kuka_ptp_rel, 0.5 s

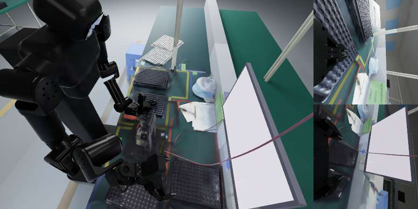R joints 3 -10 -15 -135 23 73 55, 468 -326 314, 79 23 -57, 27 -96 -2, 107. L joints 9 7 -42 -54 23 -46 75, 300 249 25, 62 72 -29, 76 -65 0, 8. Camera 426 -473 913, -10 62 -78, 99 16 1

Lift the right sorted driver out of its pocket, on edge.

L: PTP_REL {A1 5.28, A2 8.18, A3 -0.13, A4 -23.53, A5 8.36, A6 15.00, A7 1.86}
L: GRIP(5.2)
